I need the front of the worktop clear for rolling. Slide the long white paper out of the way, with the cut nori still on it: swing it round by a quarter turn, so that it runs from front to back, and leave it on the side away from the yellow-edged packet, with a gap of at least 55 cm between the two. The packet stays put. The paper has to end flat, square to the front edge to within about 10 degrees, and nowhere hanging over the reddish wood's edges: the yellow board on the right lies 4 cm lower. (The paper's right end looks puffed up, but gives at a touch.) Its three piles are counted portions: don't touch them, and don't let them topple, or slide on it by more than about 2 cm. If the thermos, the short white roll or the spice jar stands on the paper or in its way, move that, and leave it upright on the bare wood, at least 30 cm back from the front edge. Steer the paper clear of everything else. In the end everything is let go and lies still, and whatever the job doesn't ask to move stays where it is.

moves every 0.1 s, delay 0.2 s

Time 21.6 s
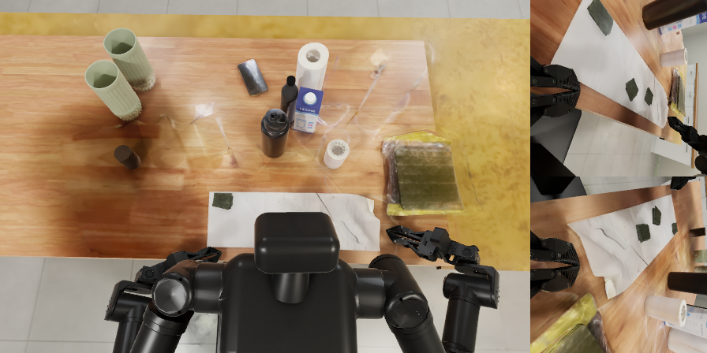C573 R600799290433562540551500586000e603731194 L458799271576556533540500408000e420715180

L499503497
L499502498
L500501498
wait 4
R500503500 L501504500
R501508500 L502509500501499500500
R501510501 L502510501
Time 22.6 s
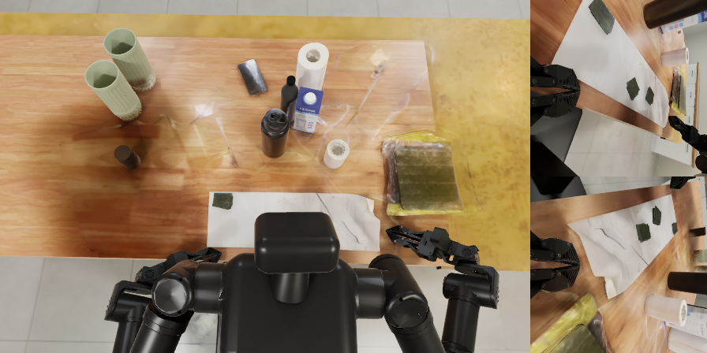C573 R600800290433562540551499586000e603732194 L458799270576556533540500408000e419715180

R500509501 L502509501
R500506500 L500508501e493501504
R501506498 L499508499e492499503
R501505497 L497507496
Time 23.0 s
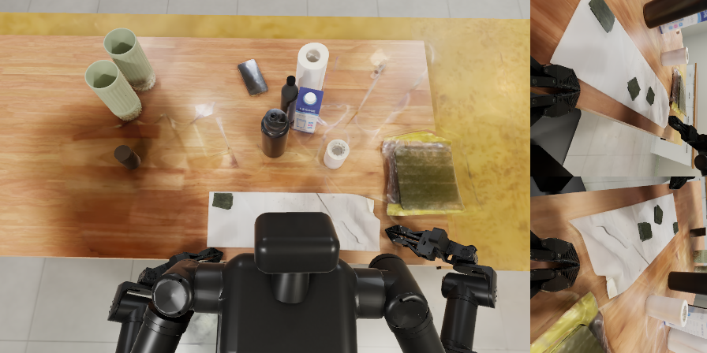C573 R600801291432561541551498586000e603733195 L460801271576555534540501409000e420717180

R501505497 L497506495
R500504496 L497505497
R498503496 L496505498
R495503496 L496504501
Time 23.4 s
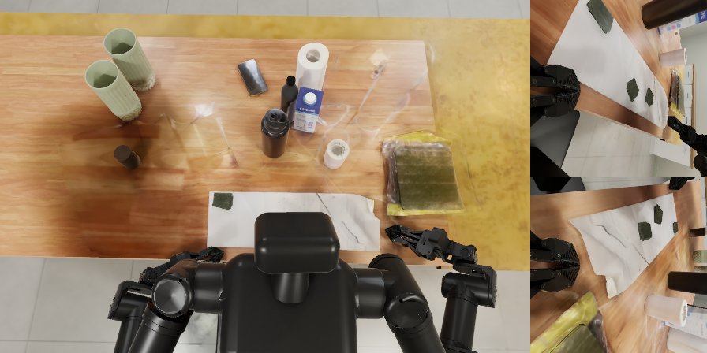C573 R600801291432561541551498586000e603733195 L460801271576554535541502409000e418716181

R492503496 L496504504
R490502495498499501500 L495504508499499501500
R489502494 L493503510499498501500
R489502492499496501500 L490502510499497501500
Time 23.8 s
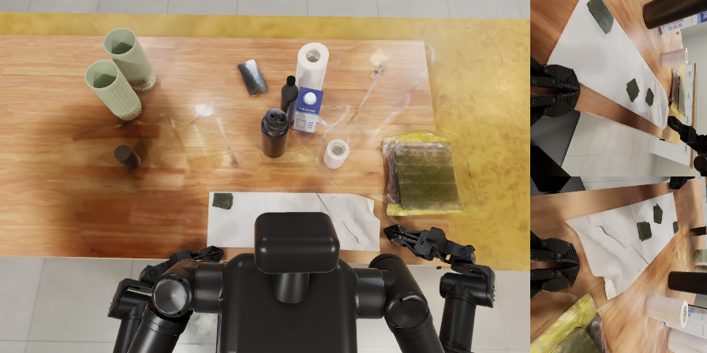C573 R598801291433562541551499586000e603733194 L460801272576555534540501409000e418717182

R488502491500495501500 L487501511500496501500
R493502494499496501500 L489502508500497500500
R493502493499496500500 L490502509500497500500
R491502492499495500500 L488504511500496500500
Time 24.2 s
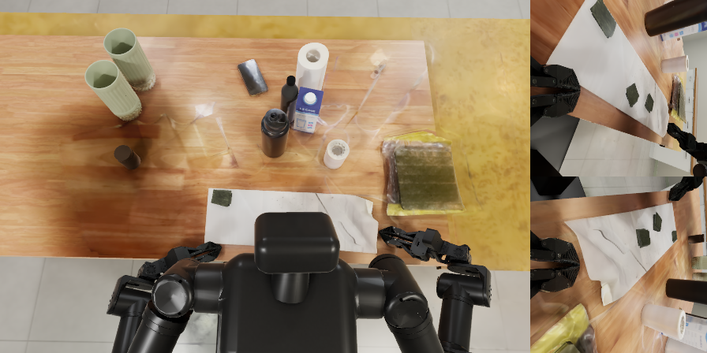C573 R594801289430561538547499588000e602733194 L457801276575555537544500410000e417718182

R492503493499497501500 L490504508500497501500
R491503493499496501500 L490503508500497501500
R490503491499495501500 L487503510499496501500
R492502493499496500500 L488503508499496501500
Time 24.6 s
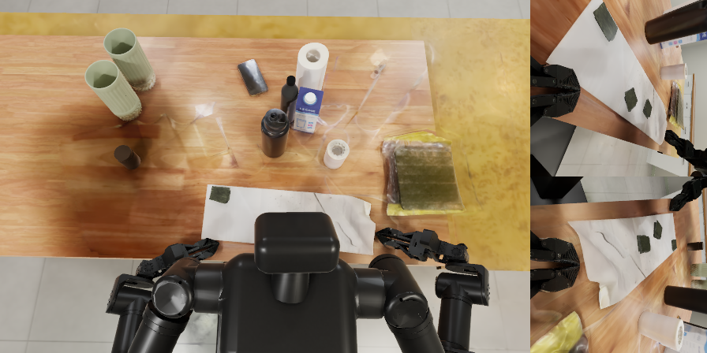C573 R591801287428560534543499590000e602732194 L455801279574554539547500412000e417720183

R492503493499496500500 L489503508500497501500
R489503491499495500500 L488503509500496500500
R492503492499496500500 L489503508500496500500
R492502492499496501500 L489503507500497501500
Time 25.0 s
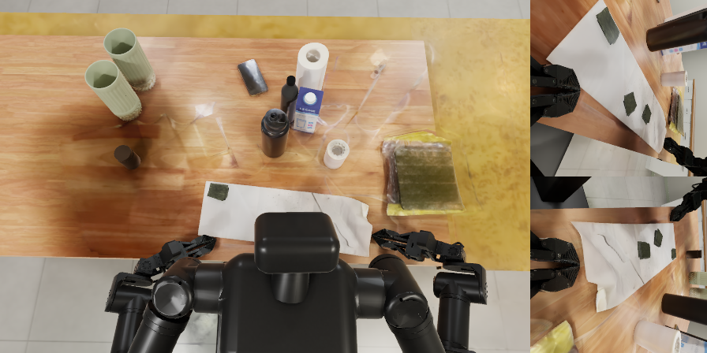C573 R588801286426559531538499593000e603732194 L452801282573554543550500414000e417721184

R490502492499496501500 L489503508499496501500
R491502493499497500500 L489504508499496500500
R491502494499496500500 L489504507500497500500
R492502494499496500500 L489504507500497501500
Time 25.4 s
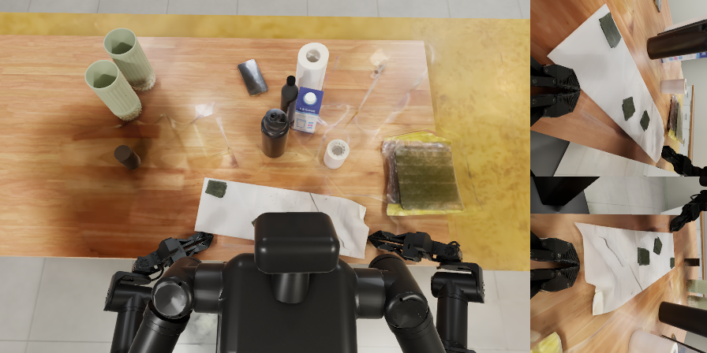C573 R584801284424559527533499594000e603732194 L450801285571553545554500416000e417722185

R492502494499496500500 L489503506499497501500
R493502494499497500500 L490503505499497501500
R493502495499497501500 L491503505
R494502495 L492503505500497501500
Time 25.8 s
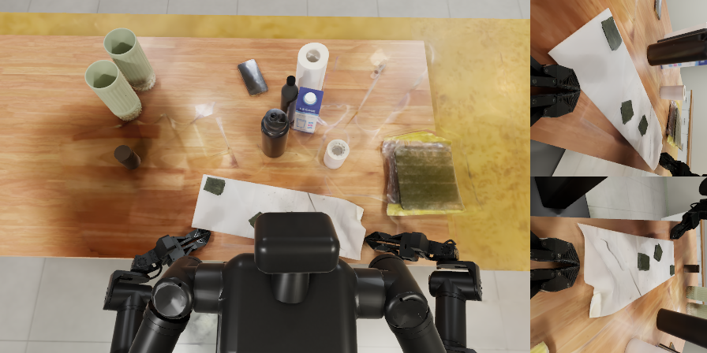C573 R581801283422558524529499596000e603732194 L448801288570553548556500417000e417723185

R495502496499498500500 L492503505
R495502496 L492503504
R495502495499498500500 L492503504499498500500
R495502495499498500500 L493503503
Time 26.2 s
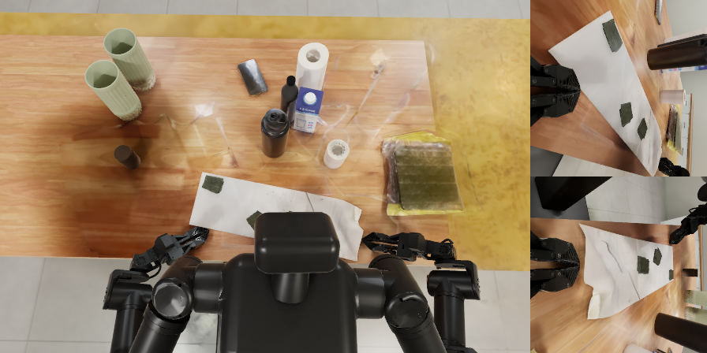C573 R579801282421558522526499596000e603733194 L446801290569553550558501419000e417724186

R496502496 L494503502
R497502496499498500500 L494503502499498501500
R497502496 L494503502
R496502496499498500500 L493503503
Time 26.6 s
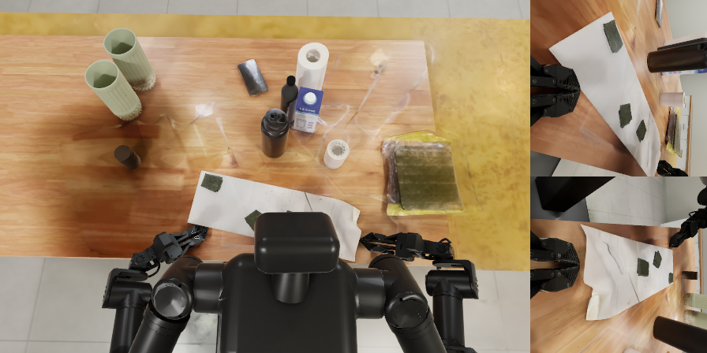C573 R578801281421558521525499597000e603733194 L445801291569552550559500419000e417724186

R496502496 L493503503499498500500
R495503496499498500500 L493503503
R496502496 L494504502500498501500
R496502496499498500500 L493504502
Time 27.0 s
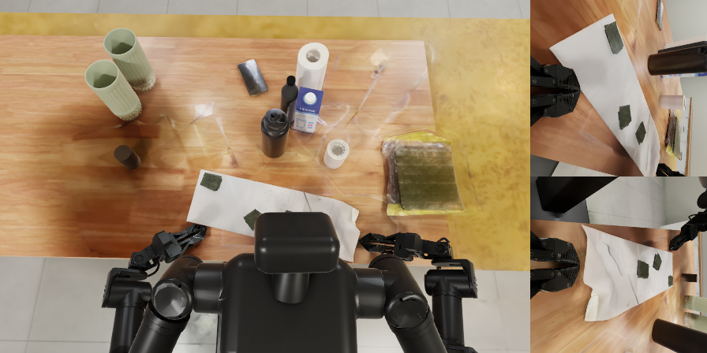C573 R576801281420557519523499597000e603733194 L444801292568552551560500420000e417725186

R496502496 L493504502499498501500
R496502496499498500500 L493504502
R497501496 L494504502
R498501497 L494504501
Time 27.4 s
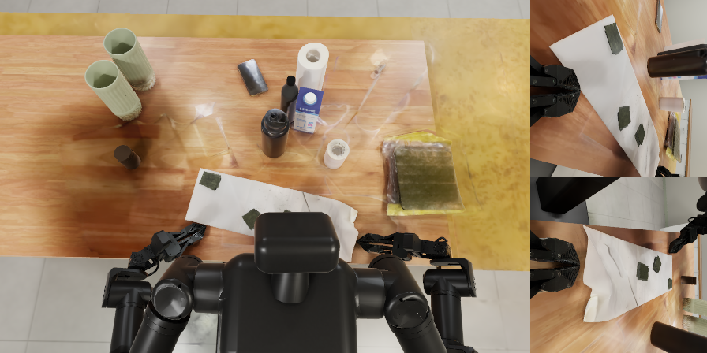C573 R575801281420557518521499598000e603733195 L443801293567552553561501421000e417725187

R499502497 L495504500
R500502498 L495503499
R500502498 L495504499
R500502498 L496504499
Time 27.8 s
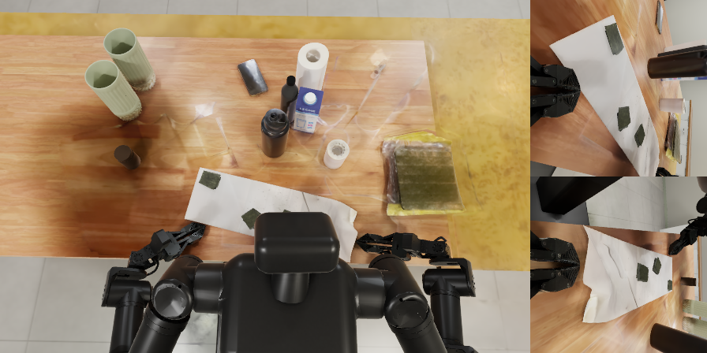C573 R574801280420557517521499598000e603733195 L443801294567552553561501421000e417725187

R500502498 L496504499
R500502498 L496504499
R500502498 L496504499
R500502498 L496504499
R500502498 L496504499
R500502498 L496504499
R500503498 L496504499
R499503497499498500500 L495504500499498500500
R497502497498497499500 L494504501498497501500
R495502496498497499500 L492504503498496501500
R493502495499497500500 L490504504499496501500
R490502494499496501500 L488504506499496500500
R488502494499496501500 L486504508499496500500
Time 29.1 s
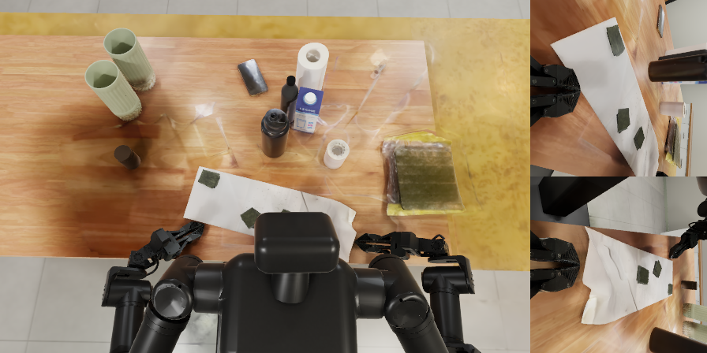C573 R573801280419557515518500598000e604733195 L442801295566553554564500423000e417726187

R486502494499495500500 L485504509500495501500
R485502494499495500500 L484504509500495501500
R490502495499496500500 L488505506499496500500
R490504495499496500500 L487505507499496500500
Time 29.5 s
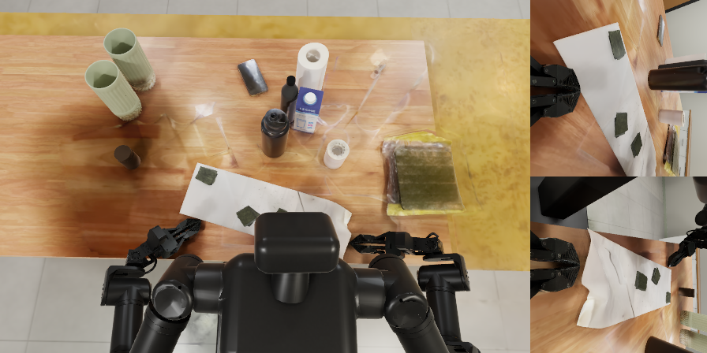C573 R568801279418556510512500599000e604734196 L438801298563552558567500426000e417727188

R487503495499496501500 L485505508499496500500
R489503495499497500500e505498503 L487505506499496501500
R490503495499496500500e506498503 L487504506499496501500
R488503494498496500500 L486504507499496500500
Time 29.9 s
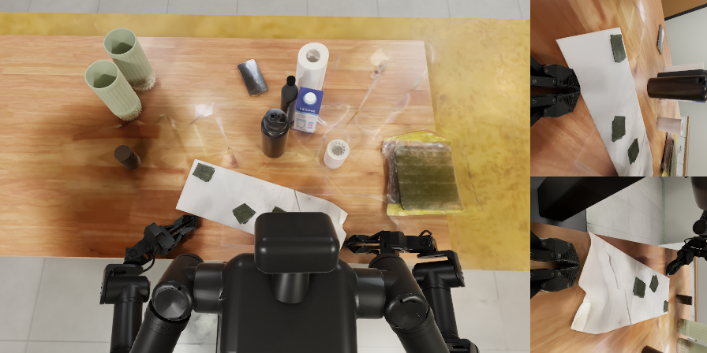C573 R563801278417555507508500600000e604734197 L435801302561551561570500429000e417729189

R490503494498497500500 L487504506499496500500
R490503495499497500500 L487504507499496501500
R488503496499496500500 L486504508499496501500
R489503496499497500500 L488504506499497501500
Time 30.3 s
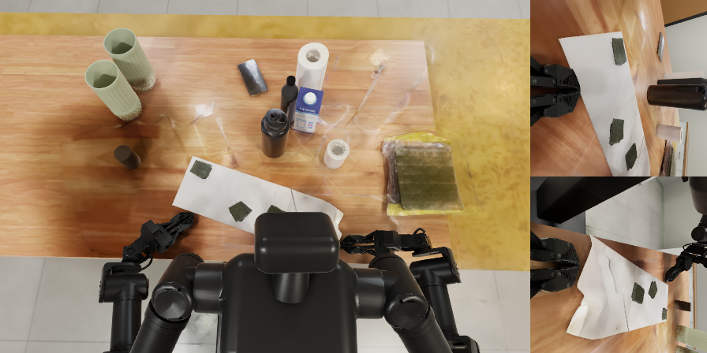C573 R559801278416554503503500600000e605734198 L432801304559551563573500432000e417730190

R489503496499497500500 L488504507499497500500
R488503496499497500500 L486504508499496500500
R490503496499497500500 L488504506499496500500
R490502496499497500500 L488504506499496500500
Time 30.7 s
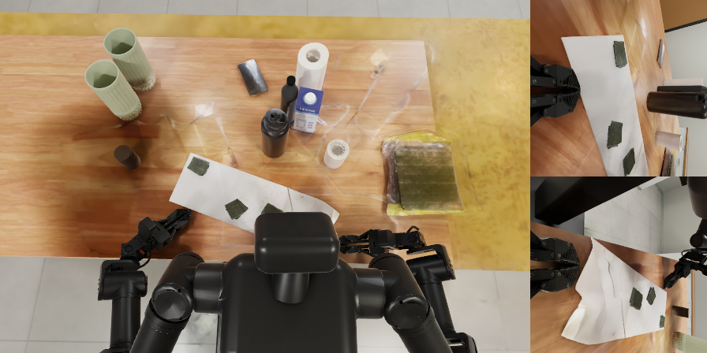C573 R554801277416554499499500600000e605735199 L428801308557550565575500434000e416731192

R488502496499497500500 L487504508500496500500
R490502496 L488504507500497501500
R489502497499498500500 L488504507499497501500
R487502497499497500500 L487504509499496500500
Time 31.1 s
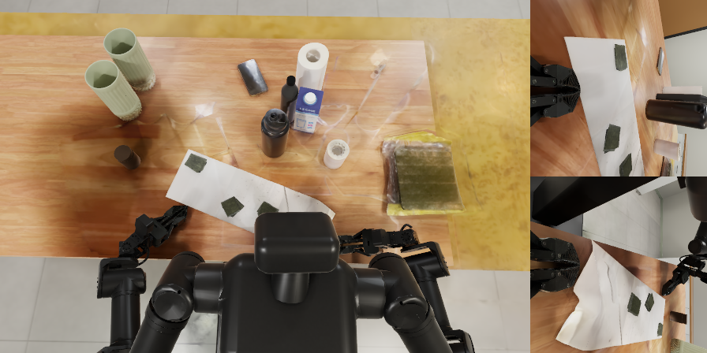C573 R550801277415553496496500600000e605737200 L425801311554549568578500437000e416733193

R490502497 L488504507499496500500
R490502498499498500500 L489504507499497500500
R487502498499498501500 L488504508499496500500
R489501498 L489504507499497500500
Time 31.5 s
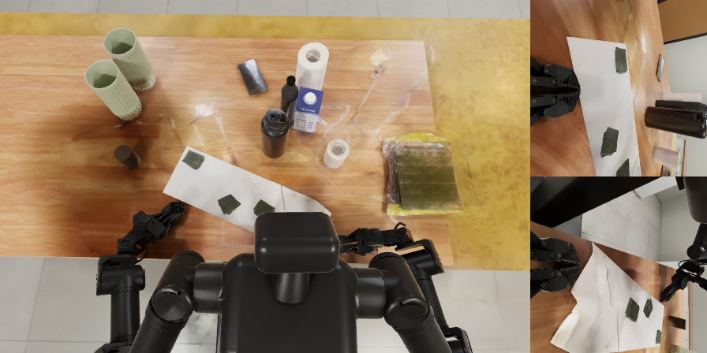C573 R545801276415552493493500600000e604738201 L422801314552549570580500440000e415735195

R490501497499498500500 L489504507499497500500
R488501497 L488505509499496500500
R489501498 L490504507499497501500
R489503498500498501500 L490505507499497500500
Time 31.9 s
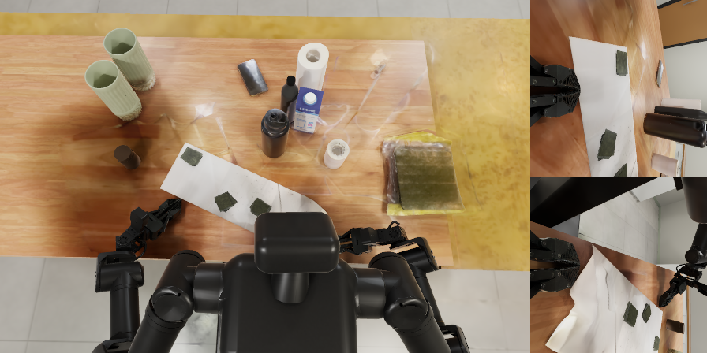C573 R541801276415551491490501600000e603739202 L419801318550549572582500443000e415736197

R488503498 L489505509500496500500
R490503498 L491505508499497500500
R490502498499499500500 L493504508499497500500
R488501498 L492504510499497500500
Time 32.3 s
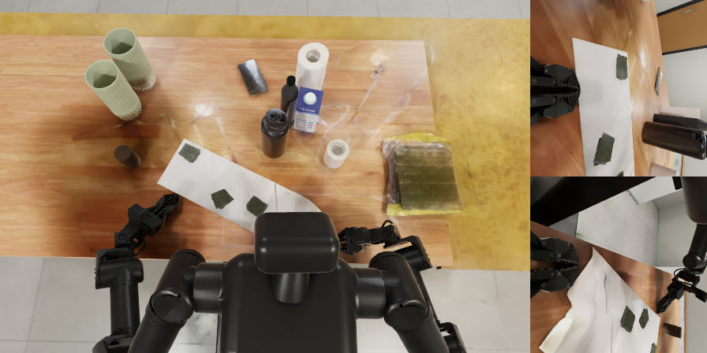C573 R536801276414550490488500599000e602741203 L416801322547548574584501446000e414738199

R490501498 L493505507
R489502498499498500500 L493506508499497500500
R487502498 L492506510499497500500
R490502499 L494506508
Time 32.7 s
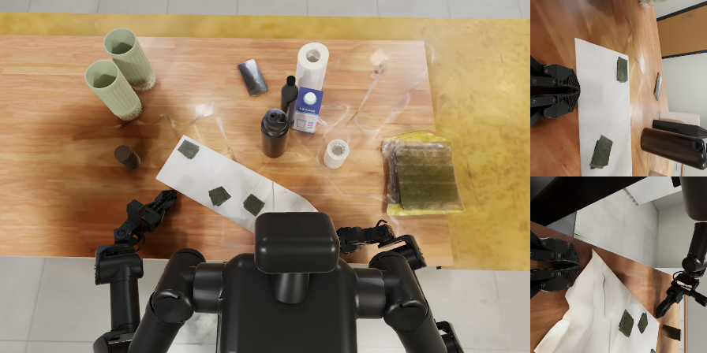C573 R531801275414550488487501599000e601742203 L414801326545548576586501449000e414739201

R490503499500499500500 L493506508499497500500
R488503499 L493506510499496499500
R490503498 L494505507499497499500
R490502498499500500500 L495505508
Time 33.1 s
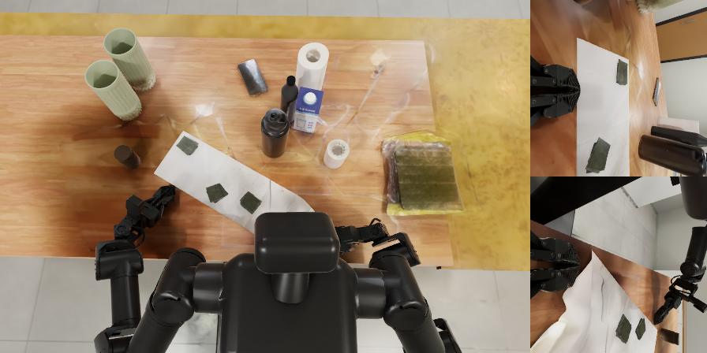C573 R527801275414549487485500599000e599743204 L412801330542547577587501451000e413741204

R488502498 L494506510499497500500
R490502498499499501500 L494506509499497500500
R491502498 L496506508499497500500
R489503499 L495506510499497500500
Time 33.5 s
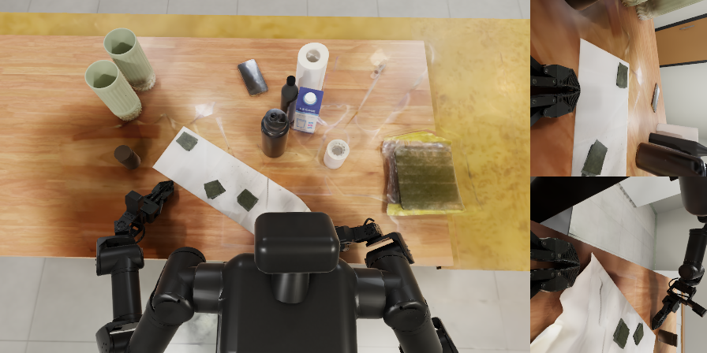C573 R522801275413548486485500599000e597745205 L411801335540546579589501454000e413743207

R491503499 L496506508
R491502499 L496505509499498499500
R489502499499500500500 L495506511499497499500
R490503499 L496506508
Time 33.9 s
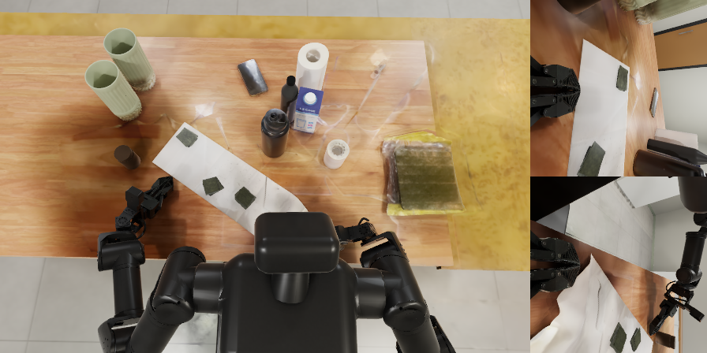C573 R518801275413547486484500599000e596746205 L409801339538546580590501456000e413745210

R490503499 L497506508498498500500
R489503500 L497506511498497500500
R492503499 L498506509
R492502499499501500500 L499506509499498499500
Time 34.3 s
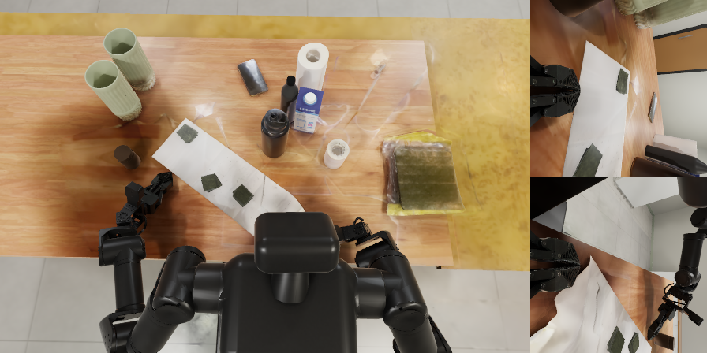C573 R513801275413546485484500599000e594748206 L408801344536545582591501459000e413746213

R489502500 L498506511
R491502499 L498507508499498500500
R491504500500500500500 L498507508
R490504500 L498506510499497500500
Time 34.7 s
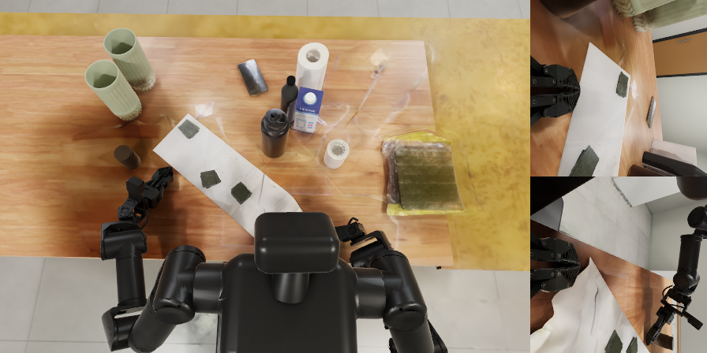C573 R509801276412546486484501599000e591749206 L408801348534545583592501461000e413748216

R492505500499500500500 L499506508
R492504500499501500500e502501504 L500507509
R490504500e502501504 L500507511499498499500
R493504498 L499506509
